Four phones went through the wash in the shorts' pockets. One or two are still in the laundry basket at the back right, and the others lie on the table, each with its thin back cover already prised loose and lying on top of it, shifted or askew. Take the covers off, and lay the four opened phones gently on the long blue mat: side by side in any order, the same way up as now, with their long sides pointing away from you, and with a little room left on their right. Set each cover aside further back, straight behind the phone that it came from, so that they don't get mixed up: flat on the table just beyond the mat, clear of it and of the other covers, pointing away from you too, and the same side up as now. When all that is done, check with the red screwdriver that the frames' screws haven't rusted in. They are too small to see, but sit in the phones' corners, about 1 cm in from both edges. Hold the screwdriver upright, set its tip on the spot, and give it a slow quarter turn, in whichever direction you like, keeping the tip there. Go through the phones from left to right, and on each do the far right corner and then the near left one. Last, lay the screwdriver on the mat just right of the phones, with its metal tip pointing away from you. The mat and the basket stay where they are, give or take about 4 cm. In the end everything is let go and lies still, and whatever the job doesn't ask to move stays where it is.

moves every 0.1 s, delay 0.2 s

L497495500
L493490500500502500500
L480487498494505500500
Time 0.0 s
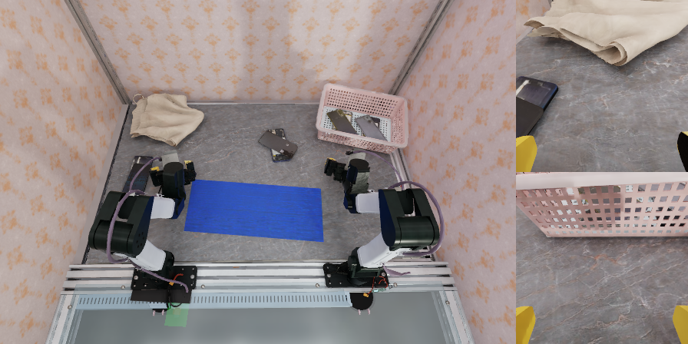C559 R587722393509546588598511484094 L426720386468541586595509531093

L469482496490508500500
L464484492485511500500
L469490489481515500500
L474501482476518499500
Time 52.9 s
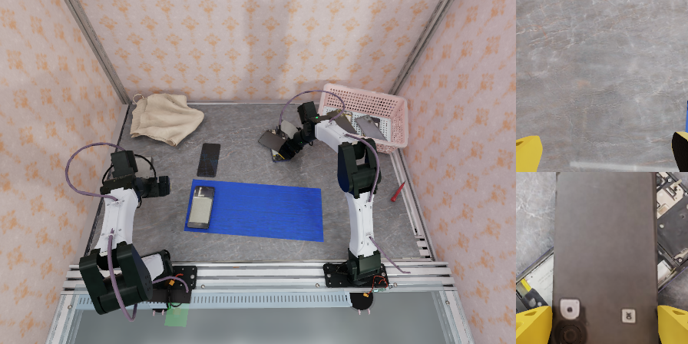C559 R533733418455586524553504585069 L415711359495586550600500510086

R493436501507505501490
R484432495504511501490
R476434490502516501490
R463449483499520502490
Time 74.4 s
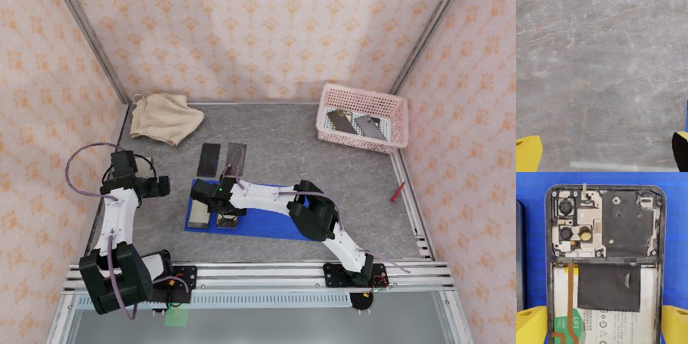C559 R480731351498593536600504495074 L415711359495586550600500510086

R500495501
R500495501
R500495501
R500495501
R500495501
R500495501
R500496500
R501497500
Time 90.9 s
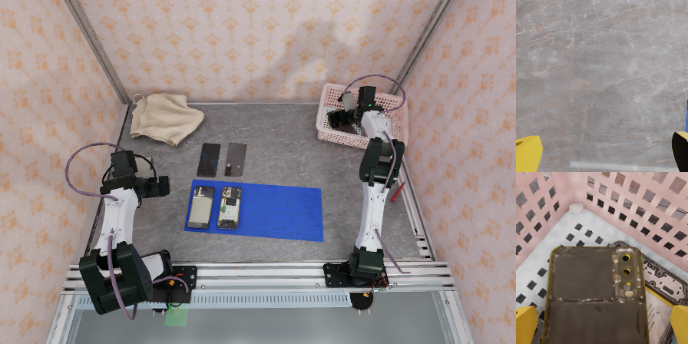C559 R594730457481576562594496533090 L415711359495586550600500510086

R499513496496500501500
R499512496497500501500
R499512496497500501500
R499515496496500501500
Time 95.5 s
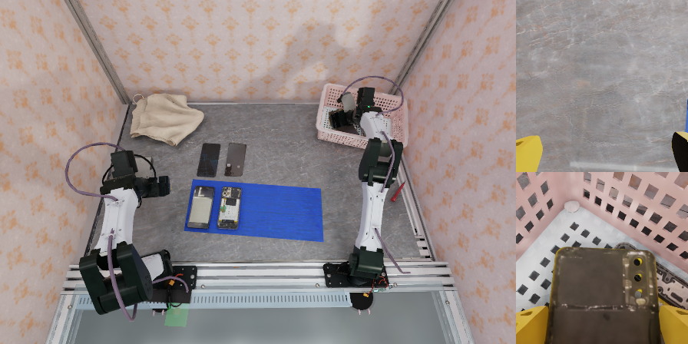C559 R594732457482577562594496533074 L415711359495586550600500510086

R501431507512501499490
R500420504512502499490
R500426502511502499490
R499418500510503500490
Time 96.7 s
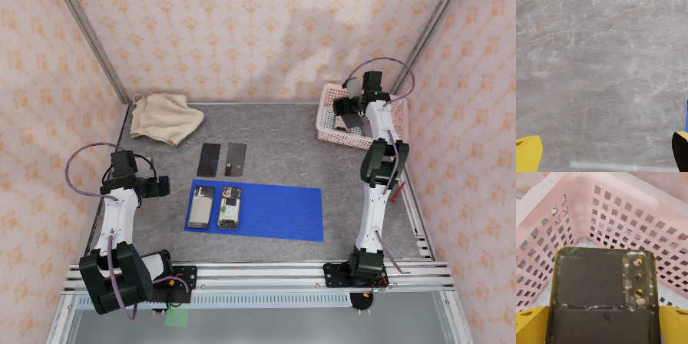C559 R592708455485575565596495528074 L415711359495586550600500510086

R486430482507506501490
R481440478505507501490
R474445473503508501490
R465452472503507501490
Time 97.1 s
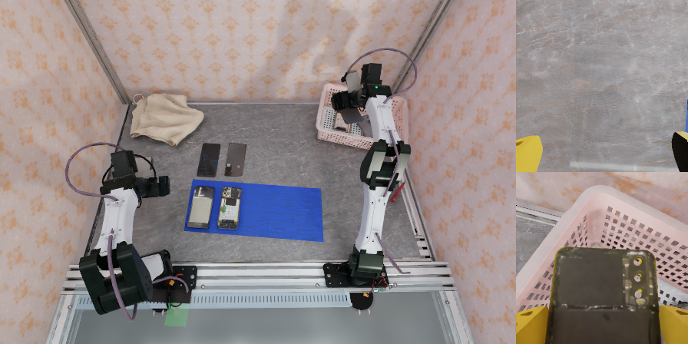C559 R588698451487575565597495524074 L415711359495586550600500510086

R461459474504507502490
R462469478504508501490
R464475481505509501490
R466476485507509501490
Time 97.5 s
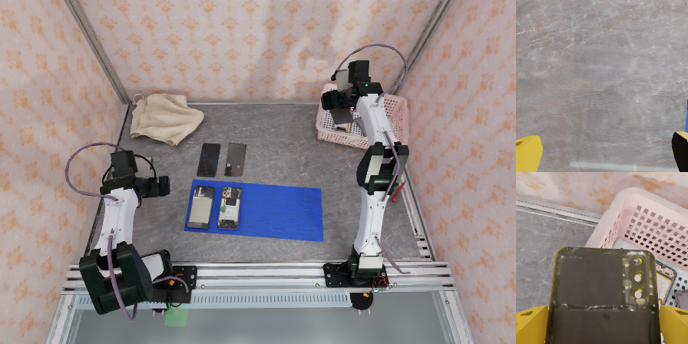C559 R573694443489578562598496522074 L415711359495586550600500510086

R467474487509509502490
R467469488511509502490
R468466489512509503490
R467465488513509503490
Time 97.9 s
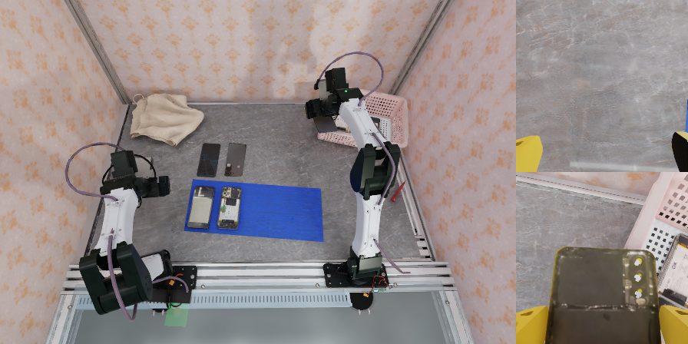C559 R560700436493581558598496518074 L415711359495586550600500510086

R467466487512510504490
R468469487512510504490
R468471487512510504490
R470477487511510504490
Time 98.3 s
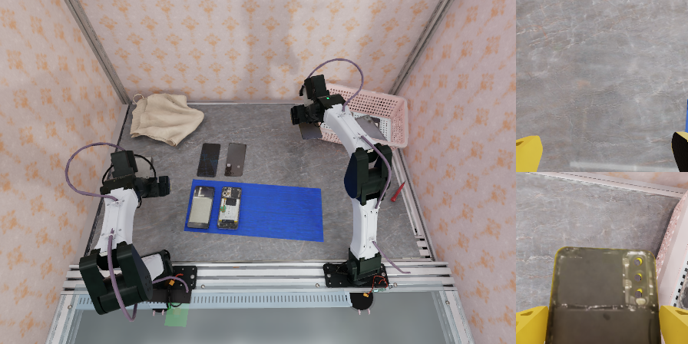C559 R547701430495581558599495514074 L415711359495586550600500510086

R471479488511510504490
R474484489511509505490
R475488491510509505490
R478494492509509504490
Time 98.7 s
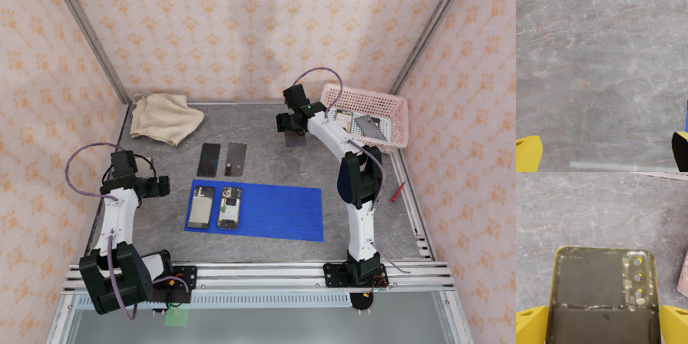C559 R534706424498581558599495510074 L415711359495586550600500510086

R478495494509509504490
R477503493508509503490
R477511491506508503490
R475515489505508503490
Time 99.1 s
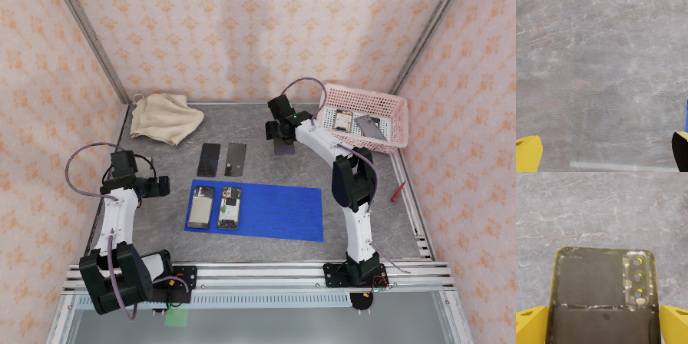C559 R526710418500580559600495506074 L415711359495586550600500510086

R474520488505508503490
R475523489505508502490
R479521492506508502490
R485515497506508502490
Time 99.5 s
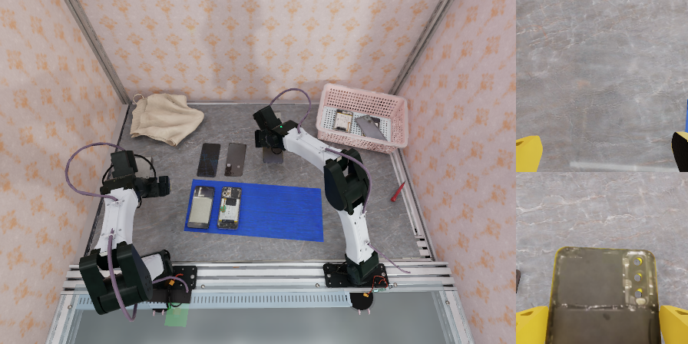C559 R516717412501580560600496503074 L415711359495586550600500510086

R491513501507508502490
R495510503507507502490
R496509503507506502490
R496508502506505502490
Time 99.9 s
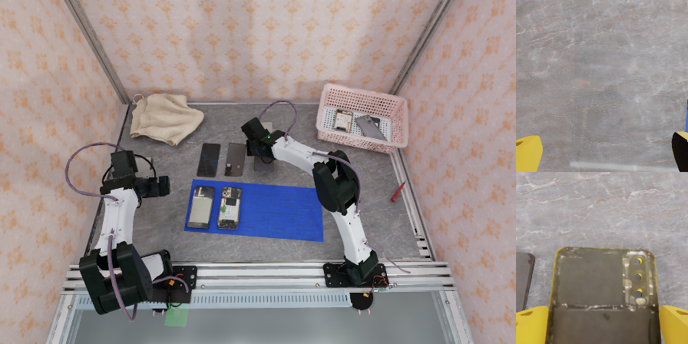C559 R511723409503579561600496500074 L415711359495586550600500510086

R497506503506504502490
R497505503505504502490
R499504503505504501490
R499504503505504501490
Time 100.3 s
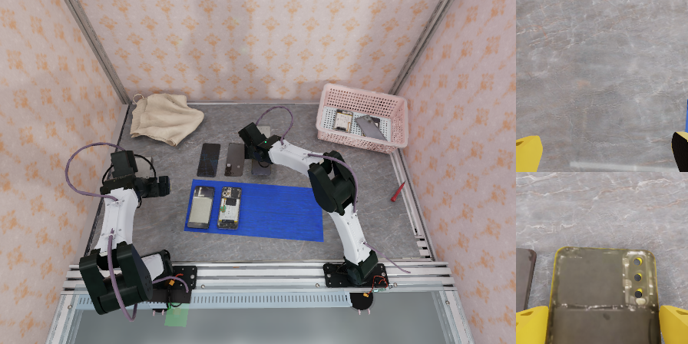C559 R509727409503579562600497498074 L415711359495586550600500510086

R499505502505504501490
R500504502505503501490
R501502503504503501490
R502499504504503501490
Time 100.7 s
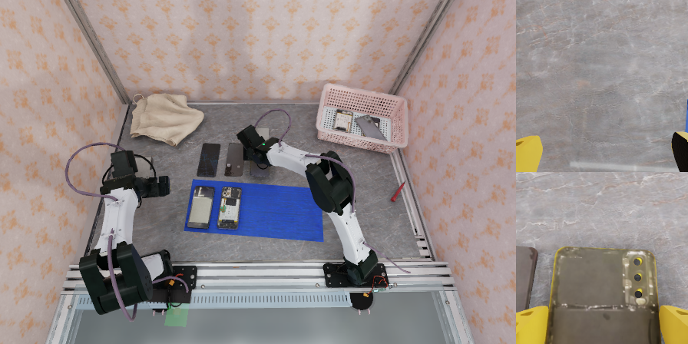C559 R508729408503578563600498498074 L415711359495586550600500510086

R502497504504503501490
R502496504505503501490
R502497504504503501490
R502497504504503501490
R502497504504503501490
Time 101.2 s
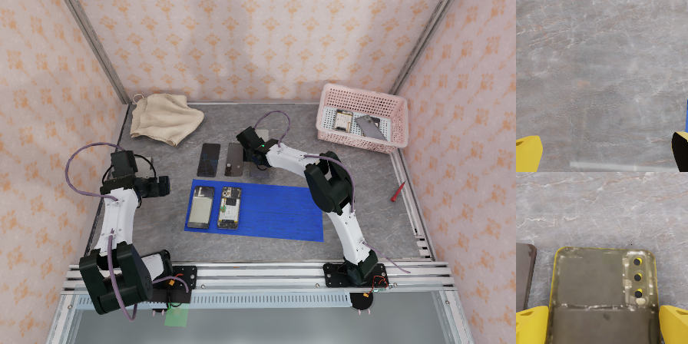C559 R508730408503578563600498497074 L415711359495586550600500510086

R502497503504503501490
R502497503504503501490
R502497503504503501490
R502497503504503500490
R502497503504503500490
R502497503503502500490
R502498503503502501490
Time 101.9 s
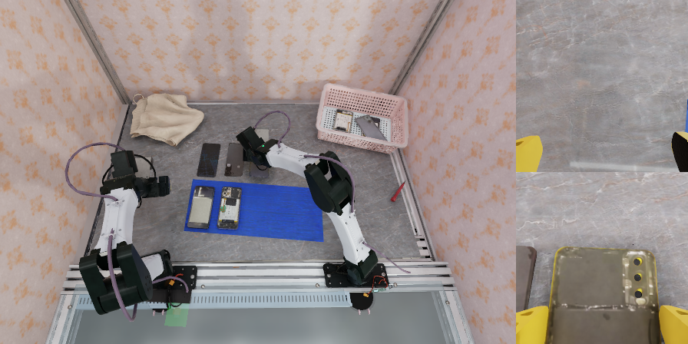C559 R508729409504577563600498496074 L415711359495586550600500510086

R502498503503502501490
R502498502
R502498502
R502498502
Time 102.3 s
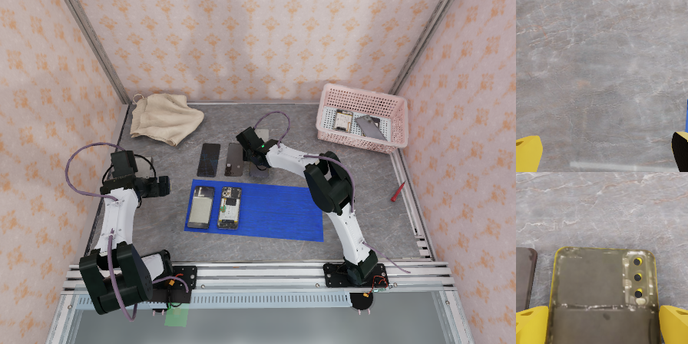C559 R508729409504577564600498496074 L415711359495586550600500510086

R502497502
R502497502
R502497502
R502497502
R502497502
R502497502
R501496502
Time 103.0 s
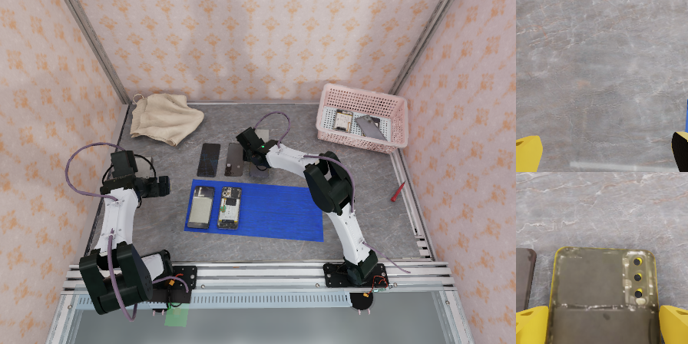C559 R508730409504576564600498495074 L415711359495586550600500510086

R500496502
R500496501
R500497500
R500497500
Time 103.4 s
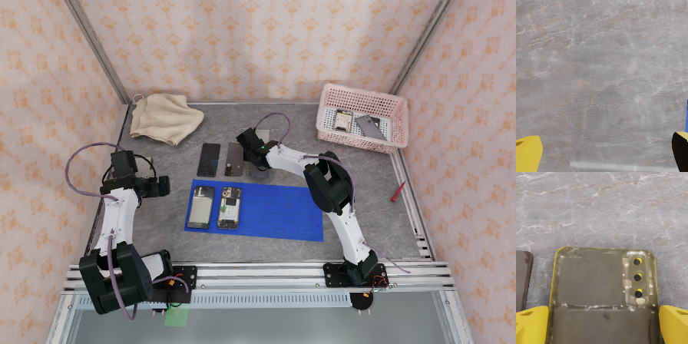C559 R508730409505576565600498495074 L415711359495586550600500510086

R500497500
R500496501
R500496500
R500499500499499500490
R500502500
R500504499499499499490
R501506499
R501509499498499498490
R501510498498499498490
R501512498497499498490
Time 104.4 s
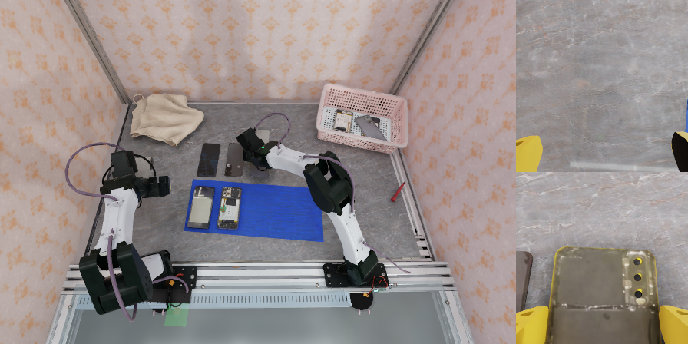C559 R508730409505576565600498494074 L415711359495586550600500510086

R501512498497499498490
R502512498497499497490
R502512498497499497490
R501512498497499498490
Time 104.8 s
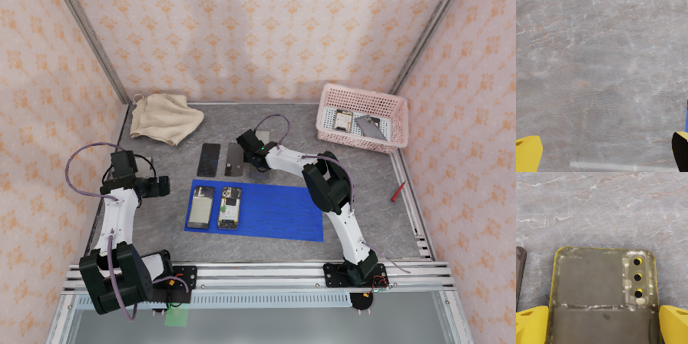C559 R509733409506576564600497494074 L415711359495586550600500510086

R502512498497499498490
R502512498497499497490
R502515498497499497490
R500500500500500500490
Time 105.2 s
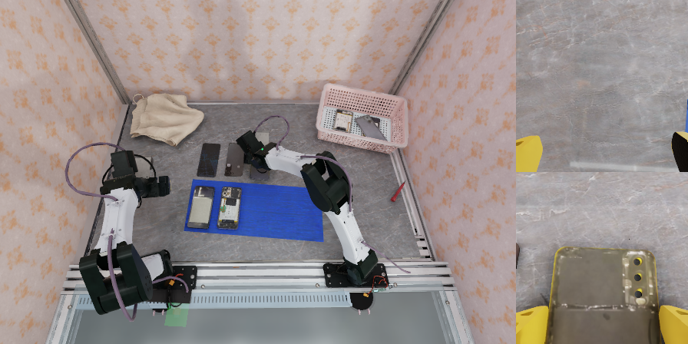C559 R509734409506577564600496494074 L415711359495586550600500510086

hold
hold
hold
R500501499500500500514
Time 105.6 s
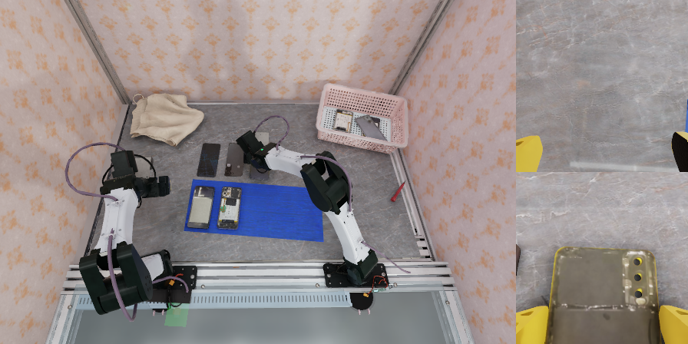C559 R509734409506576564600497494074 L415711359495586550600500510086

R500501499500500500511
R500501499500500500509
hold
hold
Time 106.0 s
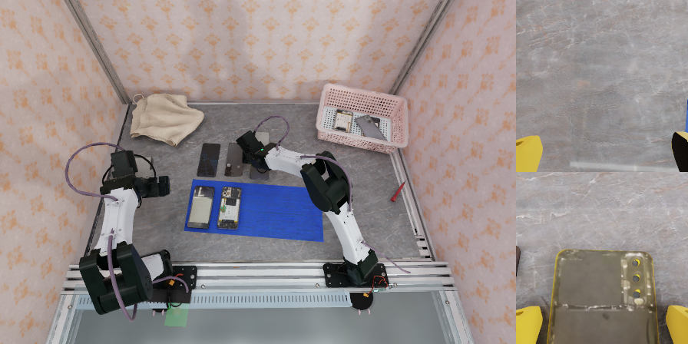C559 R509734409506576565600497494084 L415711359495586550600500510086

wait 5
R499491501500499501500
R498482502501499502500
R496467504503500504500
R495453506506499506500
R499440509506500507500
R502428513507500508500
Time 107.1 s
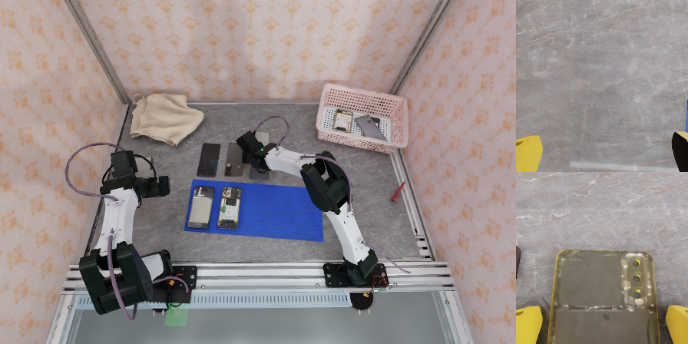C559 R509734409507576565600497494084 L415711359495586550600500510086

R512425517506500507500
R520428519505500507500
R531436521503501505500
R537442521502501504500
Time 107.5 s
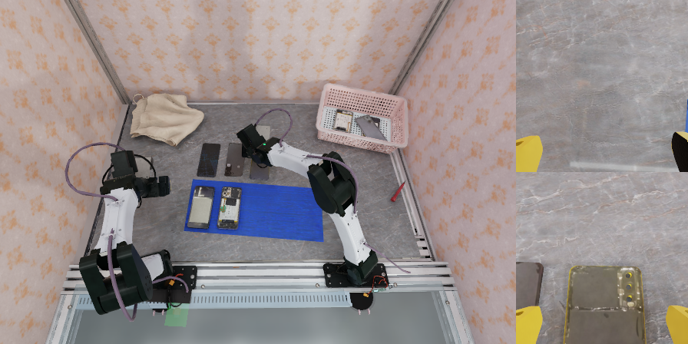C559 R510721411504574568600502493084 L415711359495586550600500510086

R537445520501500503500
R535445518501499503500
R534443517502499503507
R535442517503498503507
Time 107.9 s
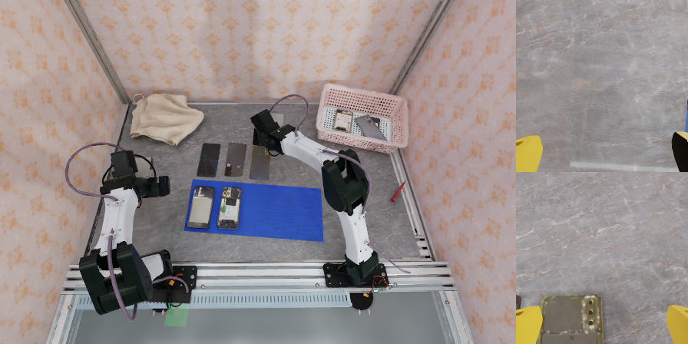C559 R522713417507575566599502488084 L415711359495586550600500510086

R536442516503498503500
R537442515504498504500
R538444515504498504500
R539446514504498504500
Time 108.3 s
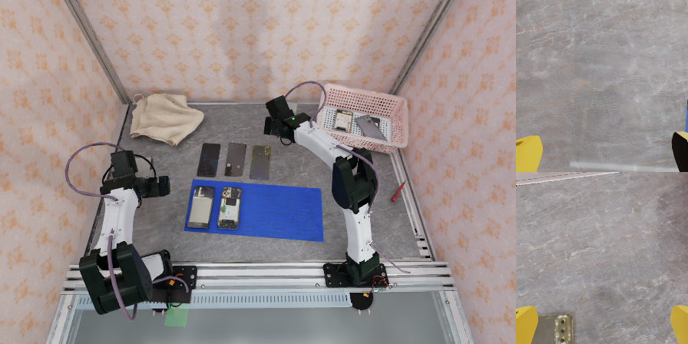C559 R533705422508575565599502485090 L415711359495586550600500510086

R539452516503498504500
R540458516503498504500
R540469517501498503500
R539481517499498503500
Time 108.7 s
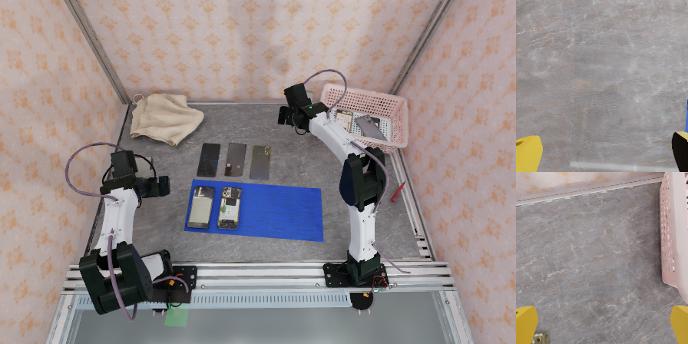C559 R545698428509575565598504482090 L415711359495586550600500510086

R538486518499498503500
R537493519498498503500
R538497518498498503500
R539496518498497504500
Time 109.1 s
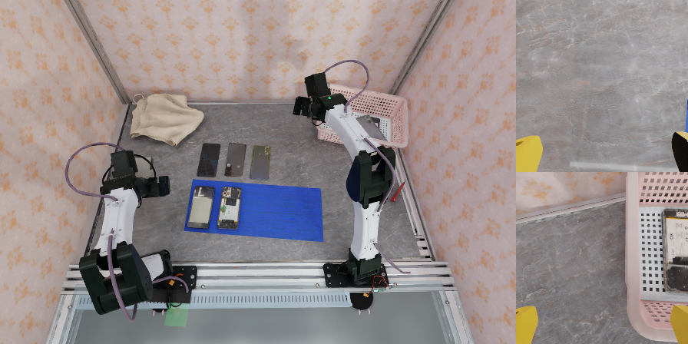C559 R559694433509576565598506479090 L415711359495586550600500510086

R541492517500497504500
R541488519501497505500
R541492518501497505500
R539497518500497505500
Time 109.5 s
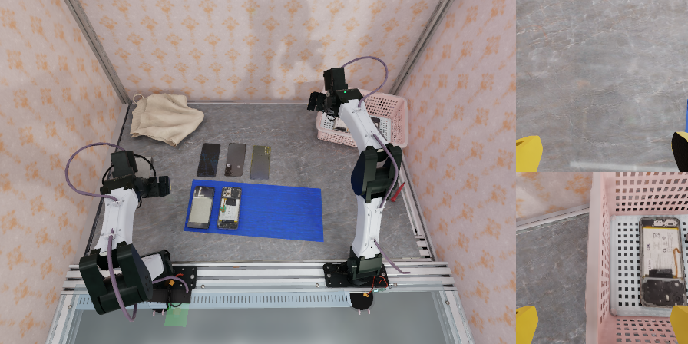C559 R572694438509577563597508476090 L415711359495586550600500510086

R537509517499497504500
R534516517499496504500
R529524517498496503500
R524527518499496502500
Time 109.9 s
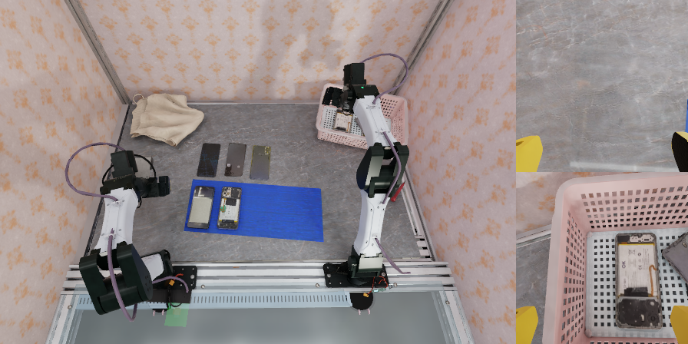C559 R586697443509578562596510473090 L415711359495586550600500510086

R519528520500497500500
R515529521501497499500
R512528522503497498500
R511525521504497497500
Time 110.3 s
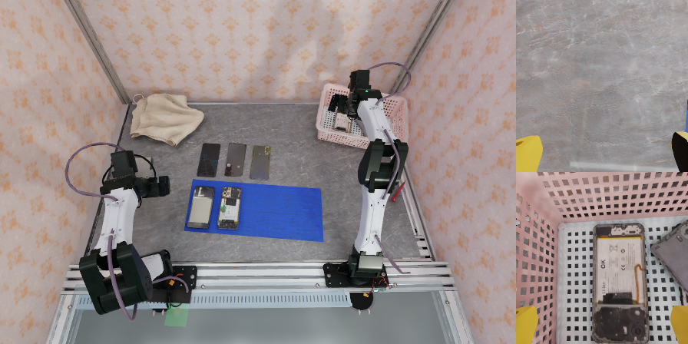C559 R592711445509583555596508472090 L415711359495586550600500510086

R511515518505498498500
R511515515504499497500
R512517512502499496500
R512520510501499496500
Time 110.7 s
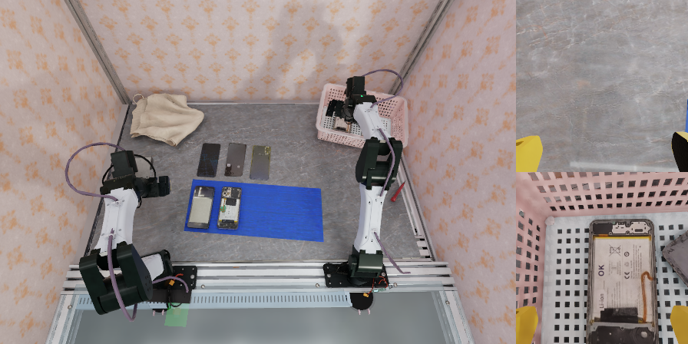C559 R592718448509583556596507473090 L415711359495586550600500510086

R511520508500499496500
R510516507501499497500
R509510507502499497500
R508508507502499497500
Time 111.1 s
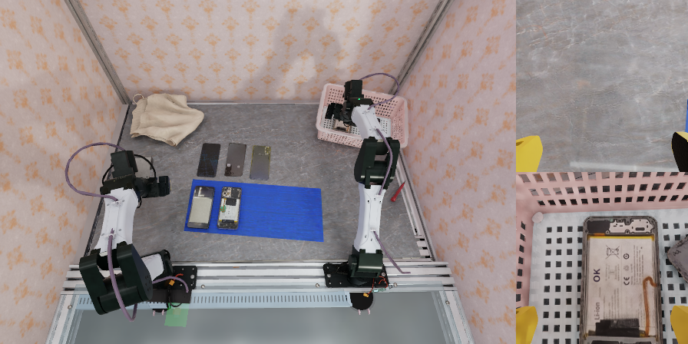C559 R593724449511583554596504473090 L415711359495586550600500510086

R508508508502499497500
R508510507
R508513506500499497500
R507512505
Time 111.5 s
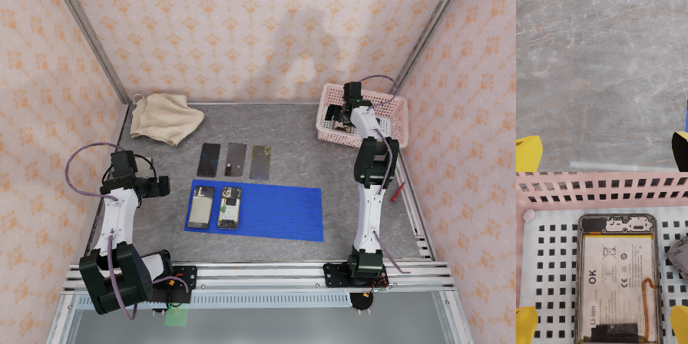C559 R593726449513583555596503473090 L415711359495586550600500510086

R507508506
R508503506
R507500507502499499500
R507499507503499499500
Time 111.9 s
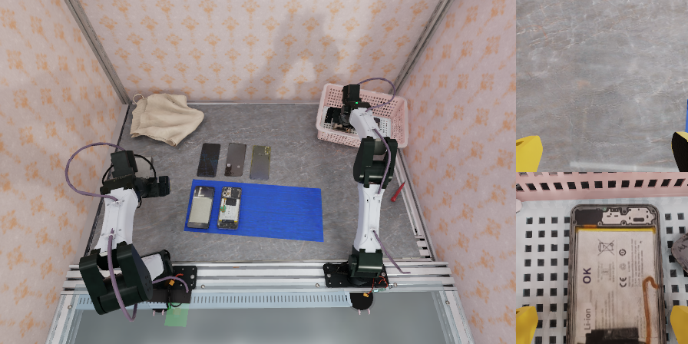C559 R594729449514584553596502472090 L415711359495586550600500510086

R507499507503499499500
R507499507503499499500
R506500506
R506500506
R504501505
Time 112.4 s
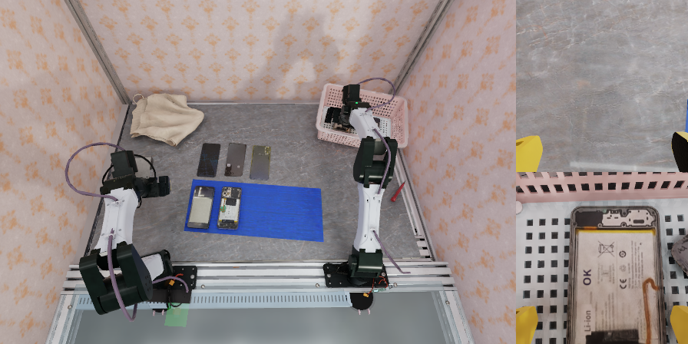C559 R594728450514583554596502472090 L415711359495586550600500510086

R504501504
R504502504
R504502503
R504502503
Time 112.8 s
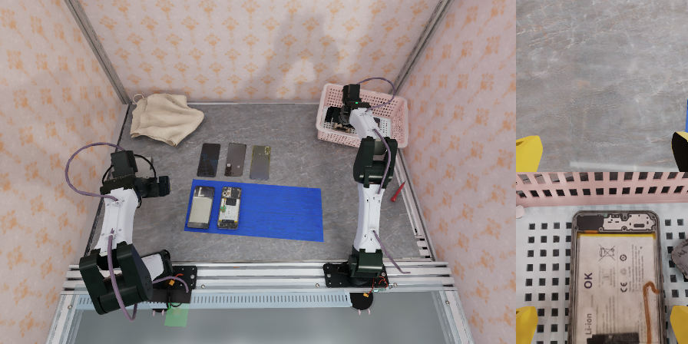C559 R594728450514583555596502473090 L415711359495586550600500510086

R504502502
R504502502
R503502502
R504502502
R504502502
R504502502
R504502502
R504502502
R503502502
R503500502
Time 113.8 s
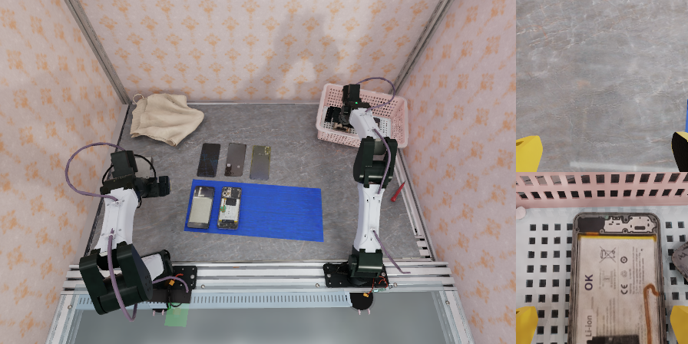C559 R594728450514582555596501473090 L415711359495586550600500510086

R502498502
R502497502
R501497502
R504492506502501500500
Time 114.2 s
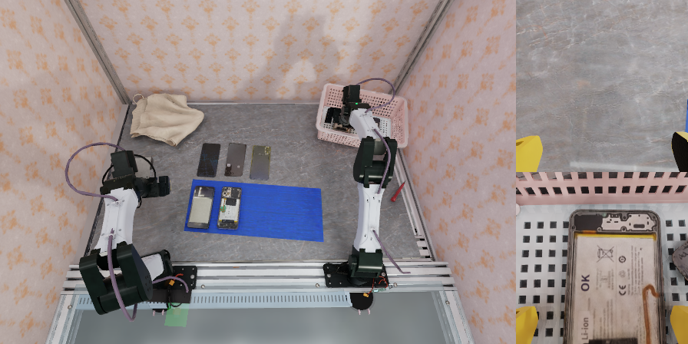C559 R595729450514583555596501473090 L415711359495586550600500510086

R508487510503502500500
R508489508503502500500
R507493502501502500500
R505499496498501500500
R503501495
R503501495
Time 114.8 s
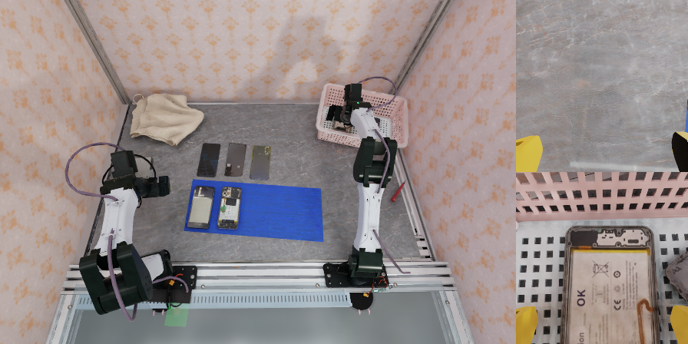C559 R596728453515581556596502472090 L415711359495586550600500510086

R503501495
R502501495
R502500496
R501500496
R502499496
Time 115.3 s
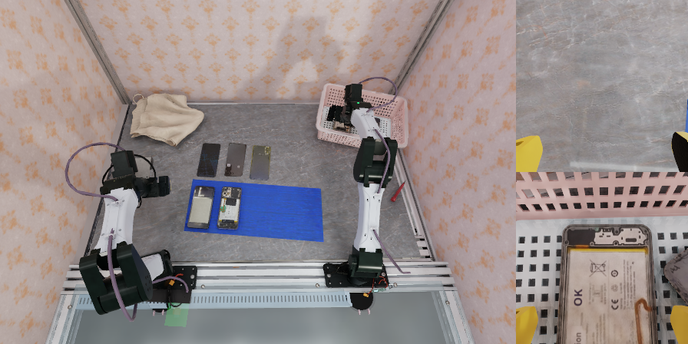C559 R597729452515582556596501472090 L415711359495586550600500510086

R502499496
R502500496
R501500496
R501499496
R502499497
R502499497
R502499497
R502499497
R502499497
R501499497
R501499497
R501499497
R501499497
R501499497
R501499497
R500499497
R500499497
R500499497
R500499497
R500502496498501500500
R500505496
R500506496497501500500
R500509496497501500500
R500511496496501501500
R500512497497501500500
R500513497497501500500
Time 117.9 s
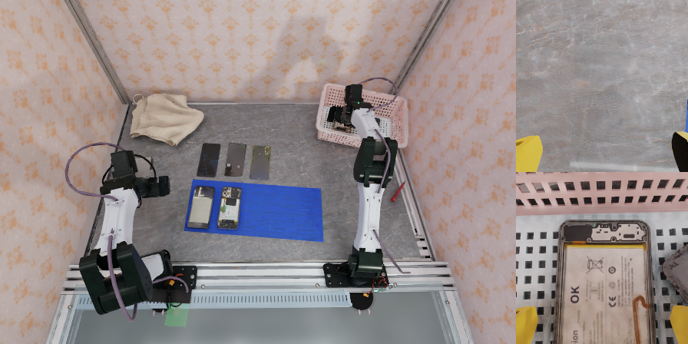C559 R597730452515582555596501472090 L415711359495586550600500510086

R500510498
R500510498498501500500
R500512498
R500514497497501501500
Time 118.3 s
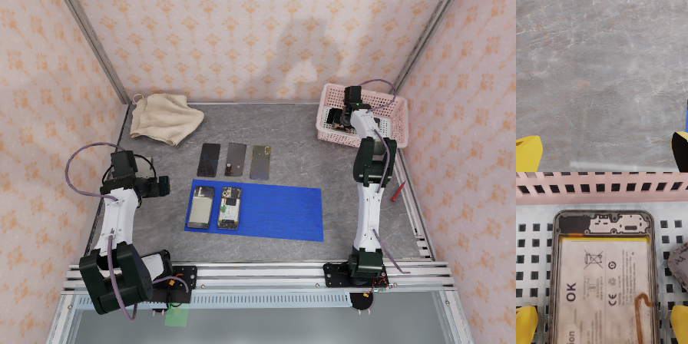C559 R597732451515583553596501472090 L415711359495586550600500510086

R500515497497501501500
R500515497497501500500
R500515497497501500500
R500500500500500500500
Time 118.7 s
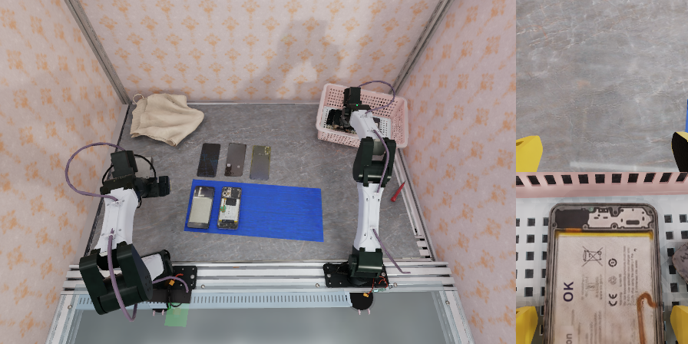C559 R597734451515584552596500472090 L415711359495586550600500510086

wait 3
R500501500500500500465
R500501500500500500465
R500501500500500500481
R500501500500500500481
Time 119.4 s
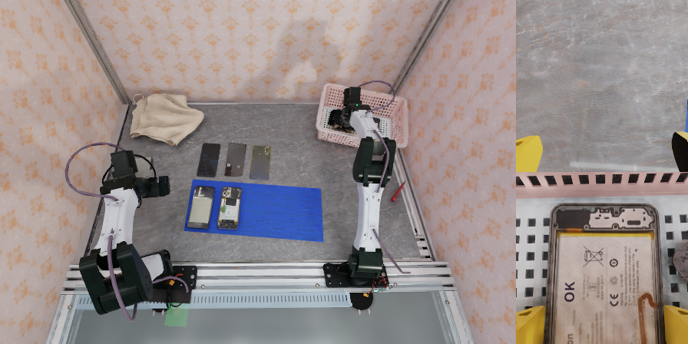C559 R597734451515584552596500472076 L415711359495586550600500510086

R500501500500500500481
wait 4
R500489502502500500490
R500477504504500500490
R500456506507500499490
R500434508511500499490
R499413503512500499490
R498414504512500499490
R499416506514500499490
R499424510515500498490
